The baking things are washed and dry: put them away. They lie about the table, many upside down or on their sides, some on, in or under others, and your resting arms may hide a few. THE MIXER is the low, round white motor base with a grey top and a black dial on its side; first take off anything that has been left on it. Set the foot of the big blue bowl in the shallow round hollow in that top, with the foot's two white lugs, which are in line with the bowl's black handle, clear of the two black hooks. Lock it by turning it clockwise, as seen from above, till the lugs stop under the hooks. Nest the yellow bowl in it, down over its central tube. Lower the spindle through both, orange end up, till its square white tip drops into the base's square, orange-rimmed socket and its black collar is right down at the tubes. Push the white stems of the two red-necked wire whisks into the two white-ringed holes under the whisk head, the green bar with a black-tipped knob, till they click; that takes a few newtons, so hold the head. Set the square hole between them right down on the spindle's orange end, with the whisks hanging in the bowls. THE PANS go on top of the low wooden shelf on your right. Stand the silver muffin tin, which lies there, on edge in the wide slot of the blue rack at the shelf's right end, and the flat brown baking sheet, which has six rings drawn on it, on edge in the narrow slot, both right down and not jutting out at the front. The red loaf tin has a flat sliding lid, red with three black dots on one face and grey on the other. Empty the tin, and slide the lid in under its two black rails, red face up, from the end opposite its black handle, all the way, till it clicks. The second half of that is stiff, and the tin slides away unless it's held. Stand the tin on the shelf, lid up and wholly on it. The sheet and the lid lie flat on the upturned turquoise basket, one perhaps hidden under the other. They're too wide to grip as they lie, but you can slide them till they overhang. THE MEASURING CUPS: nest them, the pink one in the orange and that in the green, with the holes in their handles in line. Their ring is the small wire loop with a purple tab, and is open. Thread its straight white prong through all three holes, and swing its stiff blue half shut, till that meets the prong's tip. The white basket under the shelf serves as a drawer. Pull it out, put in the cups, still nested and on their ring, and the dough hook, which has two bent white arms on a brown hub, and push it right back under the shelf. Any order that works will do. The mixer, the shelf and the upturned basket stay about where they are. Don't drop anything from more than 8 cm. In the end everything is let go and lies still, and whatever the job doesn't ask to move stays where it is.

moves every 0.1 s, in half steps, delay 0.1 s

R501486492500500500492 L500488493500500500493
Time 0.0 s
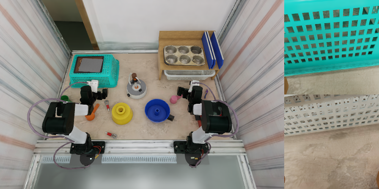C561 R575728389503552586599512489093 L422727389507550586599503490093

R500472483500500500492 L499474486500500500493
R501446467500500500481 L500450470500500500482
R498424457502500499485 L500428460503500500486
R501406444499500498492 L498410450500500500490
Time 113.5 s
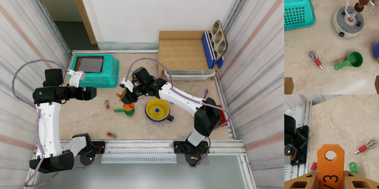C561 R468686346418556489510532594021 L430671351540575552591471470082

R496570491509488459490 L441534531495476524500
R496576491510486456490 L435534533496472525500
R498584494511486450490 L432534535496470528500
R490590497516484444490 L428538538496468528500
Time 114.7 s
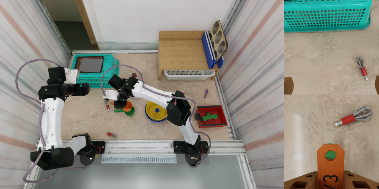C561 R459710350459591500505502600021 L411680361503582558600499497082

R518548484500492470490 L488512504495494504500
R515546484499492471490 L490512503494494502500
R514544485499492471490 L490510503494494502500
R515542484497492472490 L490510503494496502500
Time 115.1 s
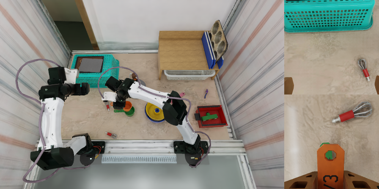C561 R458713350466594503504498600021 L411680361501582558600500498082

R519540481497492475490 L491508501496496501500
R522534479495494479490 L494504499
R522530479493494480490 L496500498
R520530480494494482490
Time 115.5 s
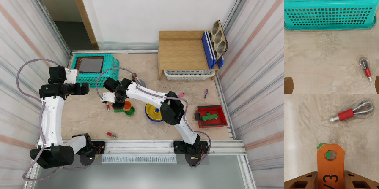C561 R458715351469595504503496600021 L410682362500583556600500499082

R519528479493494483490
R519528479493494483490
R516526481494496485490
R515518487495496489490
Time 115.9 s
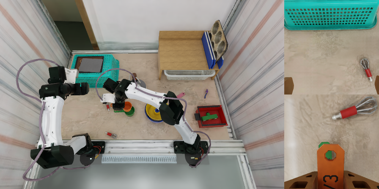C561 R459717350472596503501497600021 L409682362500583556600500500082

R510506493497498492490
R506500498
hold
hold
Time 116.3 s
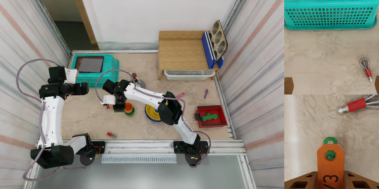C561 R460718348476597501500499600021 L409682362500583556600500500082

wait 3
R503508500501500494490
R504514502501498487490
R505514504499496486490
R504514499500496490490
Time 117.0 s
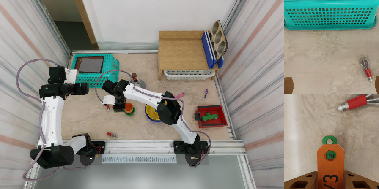C561 R460719349479598501499499600021 L409682362500583556600500500082

R509512496500498493490
R506508495
R505514494
R505520494
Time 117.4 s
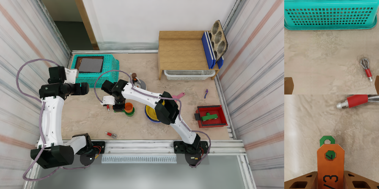C561 R460721349482598501499499600021 L409682362500583556600500500082

R505522494
R502524496
R500524497
R499522498
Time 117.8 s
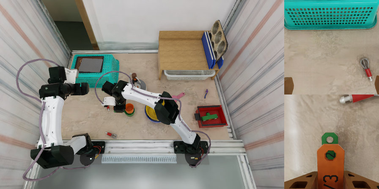C561 R462723348484599500499500600021 L409682362500583556600500500082

R497524500
R493524500
R491522501
R500500500500500500490
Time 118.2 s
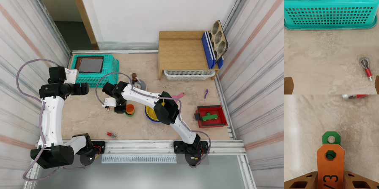C561 R463725348486599499498500600021 L409682362500583556600500500082

hold
hold
R497500502
R492496503502500503490
R488492504505498506490
R485490503503498508490
R485492503503498508490
R488492501504498505490
R490492503504498505490
R490492503502498506490
R488498504502500506490
R490504503502500506490
R490506503502500506490
R490512503502500506490
R490518503502500506490
R500500500500500500490
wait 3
R497492502
R497484502
R490482503502500503490
R490484500502500503490
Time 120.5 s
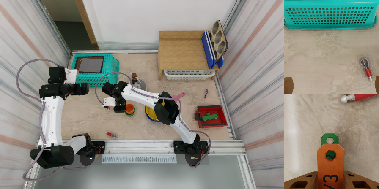C561 R461724348484599501498499600021 L409682362500583556600500500082

R496492498
R499498496
hold
R502500496
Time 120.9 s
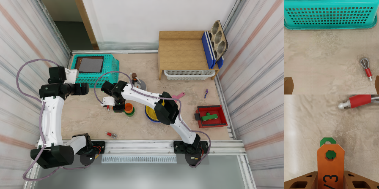C561 R460722349482598501498498600021 L409682362500583556600500500082

R502500496
R502500496
R503500498
R503502498
R504502499
R504502499
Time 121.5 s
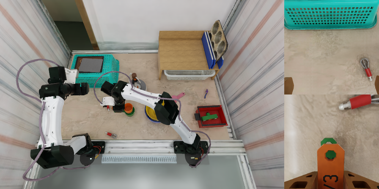C561 R460722349483598501497498600021 L409682362500583556600500500082

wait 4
R502500499501496502490
R504498499502494503490
R504500499501494502490
R503498500502494503490
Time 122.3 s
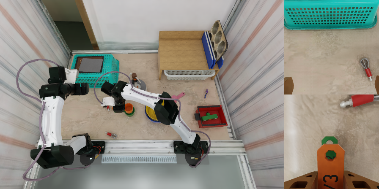C561 R461723348484599501497499600021 L409682362500583556600500500082

R501494502501496504490
R498494501501496504490
R497496502502498506490
R495500504502498506490
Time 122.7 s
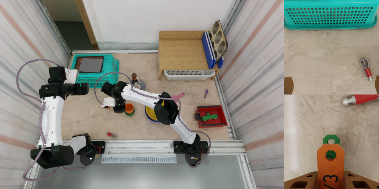C561 R461723348485599500495499600021 L409682362500583556600500500082

R492500506503498508490
R487496509504498509490
R486498508504500509490
R486500508504500509490
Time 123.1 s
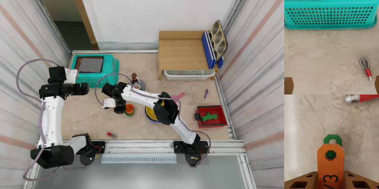C561 R462725348485599500494499600021 L409682362500583556600500500082

R490504507504500509490
R490506507503500508490
R490504507503500508490
R490498507503500508490
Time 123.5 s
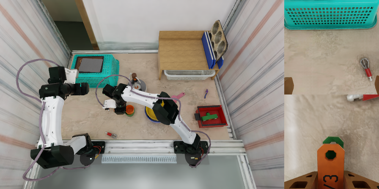C561 R462728348485599500494499600021 L409682362500583556600500500082

R495504504502500506490
R498506501
R498502501501500504490
R495494504
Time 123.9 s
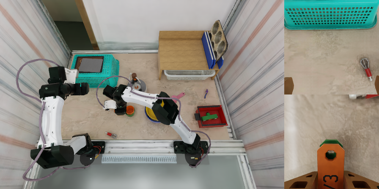C561 R462731347485599500494499600021 L409682362500583556600500500082

R492488506502500506490
R492488506502500506490
R492488506502500506490
R492488506502500506490
R492488506502500506490
R492488503502500506490
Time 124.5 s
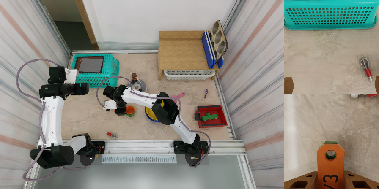C561 R462731347485599500494499600021 L409682362500583556600500500082

R494490502
R496490501
R497490500
R499490498
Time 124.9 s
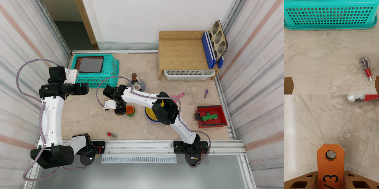C561 R461731348484599501494498600021 L409682362500583556600500500082

R499492498
R502496499
hold
hold
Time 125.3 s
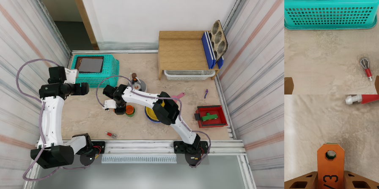C561 R461729348483598501494498600021 L409682362500583556600500500082

hold
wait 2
R500502500500500500519
R500502500500500500519
R500500500500500500516
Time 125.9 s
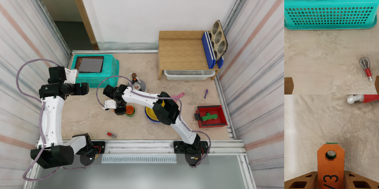C561 R461730348483598501494498600039 L409682362500583556600500500082

hold
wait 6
R502484499
R503468500
R506440501500502500500
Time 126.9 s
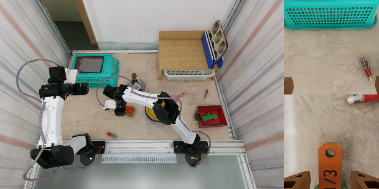C561 R461730348483598501494498600039 L409682362500583556600500500082

R508412504
R524400505499508498520
R545402504496514495520
R566412506493518490526
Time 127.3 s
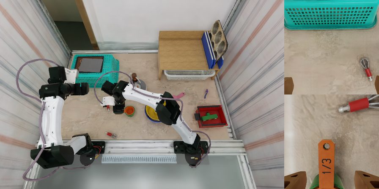C561 R460718349479598503495496600053 L409682362500583556600500500082

R578418508492524489516
R584430510491528487509
R591440510491530487500
R594446510492532489500
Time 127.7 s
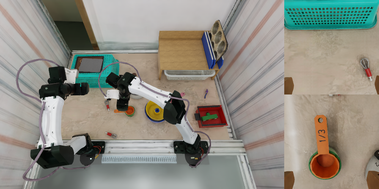C561 R470706352481598503504497600073 L409682362500583556600500500082

R571464505495524489500
R577486503493526488500
R588506505491528484500
R603512512490534483500
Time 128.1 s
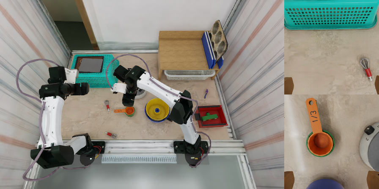C561 R480698354481598504515498599073 L409682362500583556600500500082

R578504515492528486500
R578502515495530489500
R583506511493530488500
R598510512492534486500
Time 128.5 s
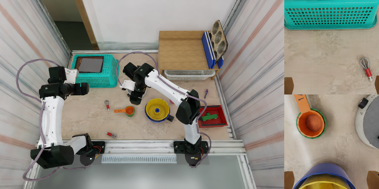C561 R493699356486599503529502596073 L409682362500583556600500500082

R575504517496528488500
R575504514496528488500
R579508514495528486500
R597510514494532485500
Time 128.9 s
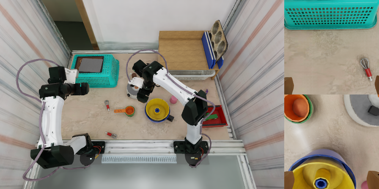C561 R504699359488599503541502591073 L409682362500583556600500500082

R579506514495528486500
R579506514495528486500
R584508510494528485500
R599510510491532484500
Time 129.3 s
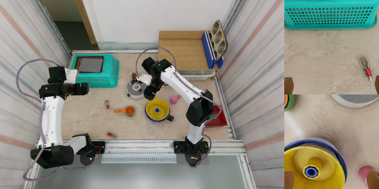C561 R514698363489599504552502585073 L409682362500583556600500500082

R582508507492528486500
R581514505492526486500
R584522503489526485500
R595530505489530485500
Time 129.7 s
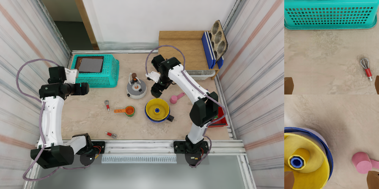C561 R525699366492600504563502578073 L409682362500583556600500500082

R576522506492526486500
R566534506493522488500
R559548509496520488500
R563558511496522488500
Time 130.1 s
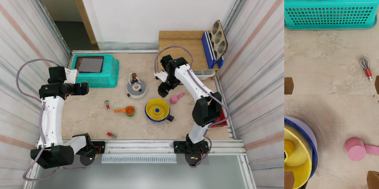C561 R536703367495600501572503570073 L409682362500583556600500500082

R560558518497522490500
R547548520501518492500
R537544517501514492500
R531540515501512492500
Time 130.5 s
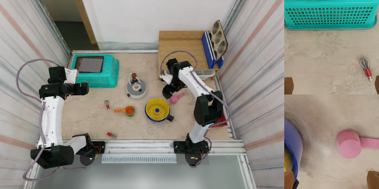C561 R544711368497600498578503563073 L409682362500583556600500500082

R528534514501510492500
R527530513500510493500
R524528509499510491500
R525528507499508491500
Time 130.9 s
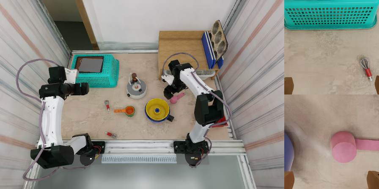C561 R547715369497600500580502560073 L409682362500583556600500500082

R524530505496508491500
R522530503496508491500
R522528503496508491500
R518526501494506492500
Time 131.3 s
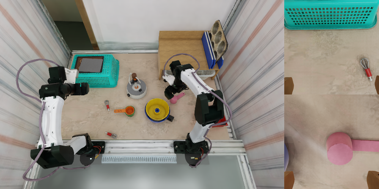C561 R548716370497600501581502559073 L409682362500583556600500500082

R518522501494506492500
R516520501494506492500
R514520499494506492500
R516520498493504490500
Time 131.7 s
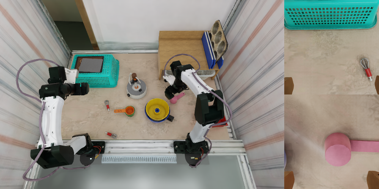C561 R548717370497600502581502558073 L409682362500583556600500500082

R515520497493504490500
R513520498494504492500
R509518496494504495500
R508512497495504496500
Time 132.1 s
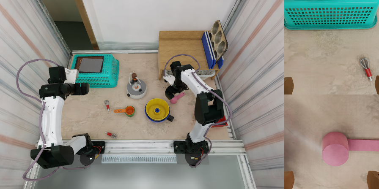C561 R550719370500600500582500557073 L409682362500583556600500500082

R504506499
R500500500
hold
hold
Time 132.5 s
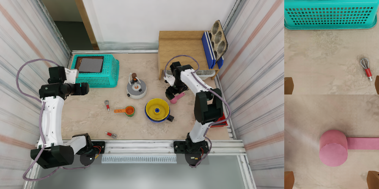C561 R550720370501600499583500556073 L409682362500583556600500500082

R500524500
R502546499500502500500
R503548500
R502548506
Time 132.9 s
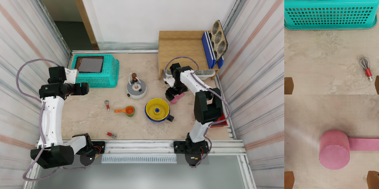C561 R551723369501600497583500556073 L409682362500583556600500500082

R501540514506502501500
R499540513506502501500
R501534512
R500528510506502501500
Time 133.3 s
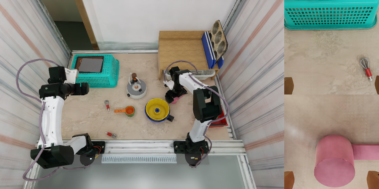C561 R551730369502600497583501555073 L409682362500583556600500500082

R500522510506502501500
R500522507
R500522507
R500522507
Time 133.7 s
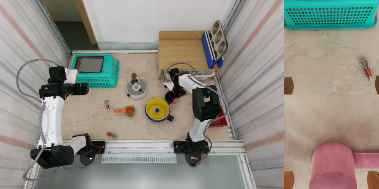C561 R551734369501600498584500555073 L409682362500583556600500500082

R499520506
R499514506
R501510504
R501506504
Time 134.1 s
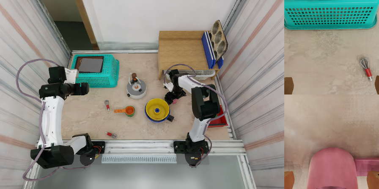C561 R551736370501600498584500554073 L409682362500583556600500500082

R500504503503500500495
R501504502501500502495
R501504502500500500494
R501502502500500500494
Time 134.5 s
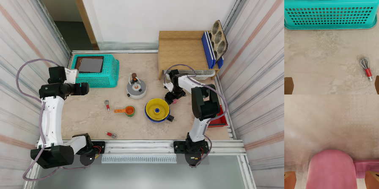C561 R551737370501600499584500554069 L409682362500583556600500500082

R498502501500500500494
R498500501501500502494
R498500501501500502494
R500500500500500500494
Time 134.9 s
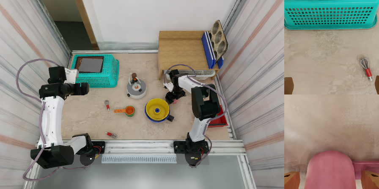C561 R551737370501600499584500554060 L409682362500583556600500500082

R499498498500500500494
R499498498500500500494
R499498498500500500494
R499498498500500500494
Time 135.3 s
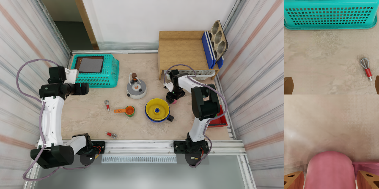C561 R551737370501600499584500554051 L409682362500583556600500500082

R499498498500500500494
R499498498500500500494
R499498498500500500495
R499498498500500500495
